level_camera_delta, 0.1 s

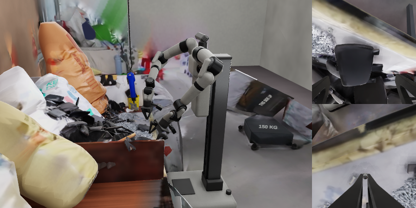R -62 782 1860, -2 100 0, -24 0 -97, 6. L -15 756 1510, -58 81 -1, 41 28 -87, 89. Camera 816, 0 34 94, 100 0 0

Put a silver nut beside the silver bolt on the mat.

R489501508500527498494 L500500500500500500500
